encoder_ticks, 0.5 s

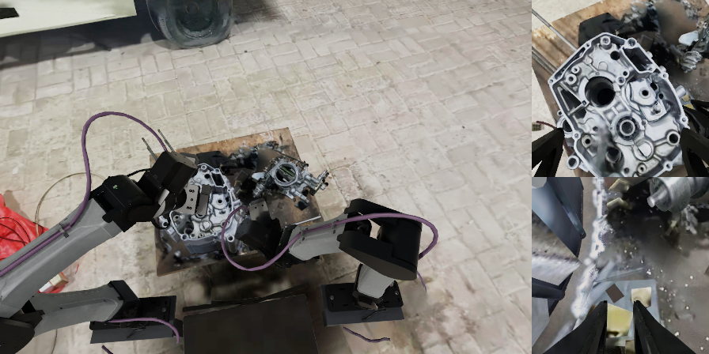R joints 65 96 35 6 31 38, 223 -31 37, 67 24 -70, 30 -95 -3, 20. L joints -47 70 67 -56 -17 -26, 240 131 232, 56 -15 -82, -27 -96 0, 90. Camera -118 -36 872, 52 -4 -85, -7 -100 0
2792,3145,2451,2118,2398,2486,20,1519,2839,2805,1410,1851,1753,90

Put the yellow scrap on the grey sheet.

2784,3170,2433,2145,2386,2477,17,1519,2839,2805,1410,1851,1753,89
